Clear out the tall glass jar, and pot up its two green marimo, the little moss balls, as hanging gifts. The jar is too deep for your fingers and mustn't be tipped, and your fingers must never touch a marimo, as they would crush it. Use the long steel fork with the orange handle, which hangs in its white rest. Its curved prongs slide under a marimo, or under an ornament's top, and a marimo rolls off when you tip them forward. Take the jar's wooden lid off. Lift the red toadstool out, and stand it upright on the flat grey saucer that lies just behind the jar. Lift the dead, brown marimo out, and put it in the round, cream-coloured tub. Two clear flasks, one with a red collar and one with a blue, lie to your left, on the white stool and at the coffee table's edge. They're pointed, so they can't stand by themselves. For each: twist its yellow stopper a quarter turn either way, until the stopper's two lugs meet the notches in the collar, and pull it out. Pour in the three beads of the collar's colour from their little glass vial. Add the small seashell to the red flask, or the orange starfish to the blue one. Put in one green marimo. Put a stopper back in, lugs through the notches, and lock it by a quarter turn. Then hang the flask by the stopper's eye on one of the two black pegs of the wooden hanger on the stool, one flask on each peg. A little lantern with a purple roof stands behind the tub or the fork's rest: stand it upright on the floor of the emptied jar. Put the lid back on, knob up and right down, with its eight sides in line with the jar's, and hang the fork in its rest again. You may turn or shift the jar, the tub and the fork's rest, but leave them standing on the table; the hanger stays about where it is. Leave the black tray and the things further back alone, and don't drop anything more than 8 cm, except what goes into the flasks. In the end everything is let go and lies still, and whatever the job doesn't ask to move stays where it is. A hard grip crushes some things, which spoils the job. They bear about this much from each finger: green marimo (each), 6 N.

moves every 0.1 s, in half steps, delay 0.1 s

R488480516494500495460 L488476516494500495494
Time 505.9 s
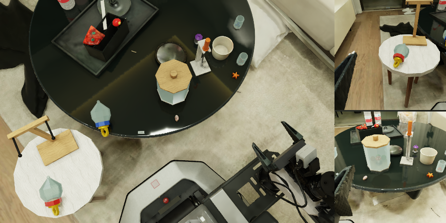C574 R574685291442501581581504558100 L440686194441505581581503559101

R476464532484500488460 L476458532486498489494
R465462546479500484460 L465454546481500486500
R459472554478500483477 L457464547481496488500
R457486557478500483489 L461478555483500490500
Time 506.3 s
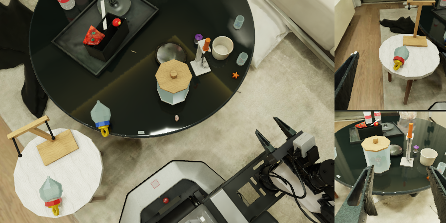C574 R570678296442510581581504558053 L436678200441514580581503559096

R453490559479500484500 L459484557484500488500
R449506557484496485500 L469512557480510487500
R445518553486490485500 L464534548478510489500
R447534550486488485500 L464558538477510488500
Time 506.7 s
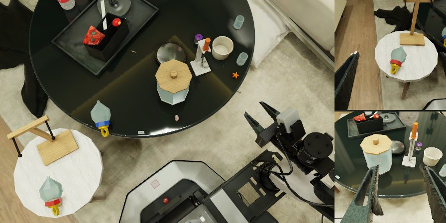C574 R561675307441521578580503560046 L430675211447526581584503554096

R447540550486486485500 L467570533477510488500
R448542549486486485500 L471576531478512486500
R448544549486486485500 L475574534480512487500
R447540547488484486500 L474574531480510487500
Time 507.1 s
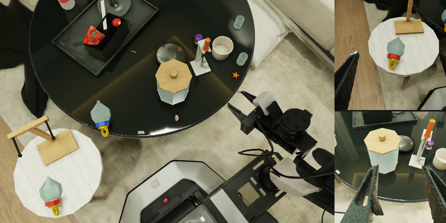C574 R551680315436531570574500567046 L424686219457539582589504545096

R447540547488484486500 L479574532480512487500
R448540549490486487500 L479574532481512488500
R448538549490486487500 L477572533483512490500
R447540547490486487500 L477572533484510491500
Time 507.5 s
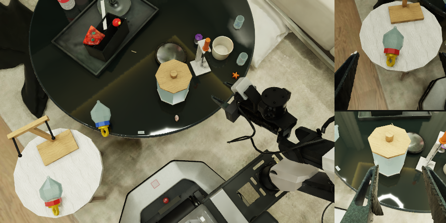C574 R542685322432538563567499574046 L420696226466549580593503537096

R447538547490484487500 L477570533486508492500
R446540545490484487500 L479568534486510492500
R447540547490484487500 L481568536488510493500
R445538546490484487500 L478566536489508494500
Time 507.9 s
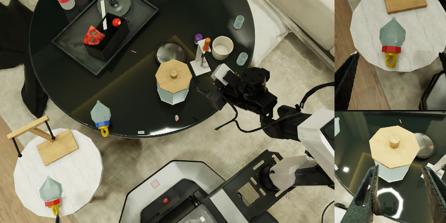C574 R531690332428546552558498581046 L416710233475558577595501530096

R446538545490484487500 L481568536489508494500
R467528527493490492500 L489544522492504497500
R471526525493492492500 L491538518494504498500
R469524524493490492500 L489536522
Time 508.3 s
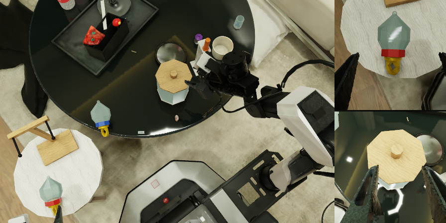C574 R523695339428553544551498586046 L412720239480562575597500526096

R464522528495490494500 L487542520494502498500
R478520516495494494500 L494530511
R483518512496494495500 L496522509
R483516512496494495500 L496522509498502499500
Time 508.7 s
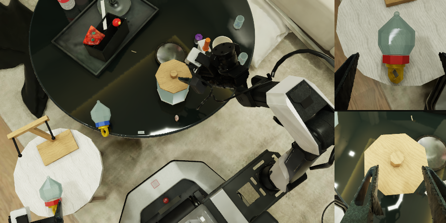C574 R518698343428557539547499588046 L410725243481564575597500525096

R482514514495494496500 L496524509
R484514511495494496500 L495520506
R486514509498496496500 L495516506
R488512509498496496500 L495516506
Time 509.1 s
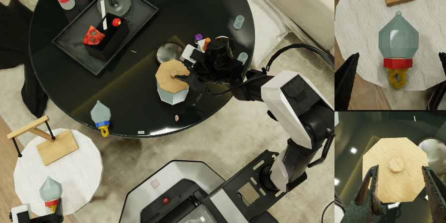C574 R515699345427559536544500590046 L409729245482564575597500524096

R487514508498496496500 L495516506497502500500
R488512509497496498500 L498516506
R492510504 L500512503
R497508500 L501508498
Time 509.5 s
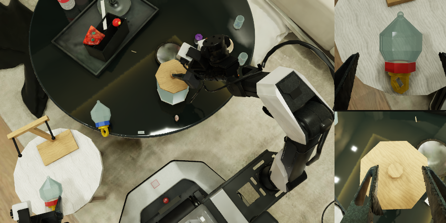C574 R513700347427560534542500591046 L408731246482564574597500524096

R500506500
R500506500
R500506500
R500506500
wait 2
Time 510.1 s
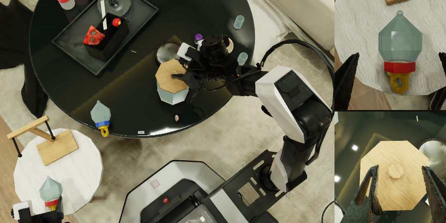C574 R512701347428560533542500591046 L408731246482565574597500523096

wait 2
R496522499 L500520513
R493546500 L498542526498502499500
R491560498 L500554530
R490560497 L497550530
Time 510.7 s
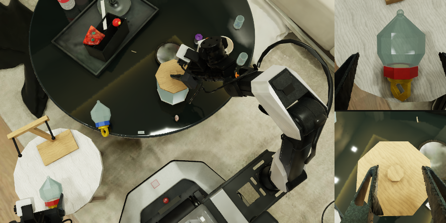C574 R511705347427560533541500591046 L408736249483565574597500522096

R489540502 L498534526
R488528503 L499522522
R490516503 L499510514
R493508502 L498502509
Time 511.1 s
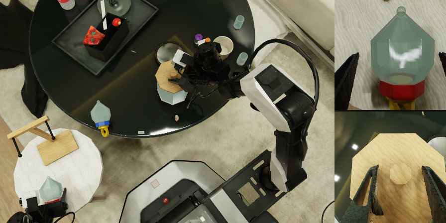C574 R509712348427561532541500591046 L407742253483566574598500522096

R496502502501500498463 L500502503501500498460
R499498502501500498463 L500500503501500498460
R498498499500500500476 L499500502500500500470
R500500500502500501488 L499500502500500500488
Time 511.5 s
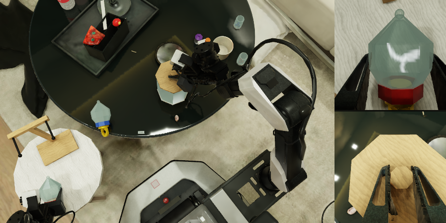C574 R509713348428561532541500591022 L407743254484565574598499522066

R500500500500500500488 L499500502500500500487
R500500500500500500488 L499498502500500500487
R500500500500506500490 L503470502
R500500500500510500490 L506440502500498497490
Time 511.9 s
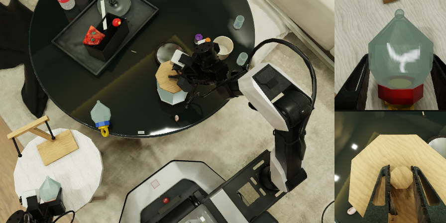C574 R509713348428561533541500591022 L407743253484566573598499522066

R501500498500512500490 L505416506502496497490
R501502498500524500490 L520434517504488488490
R503502500500536500490 L539466522502482477490
R503502500500538500490 L554488525499482472490
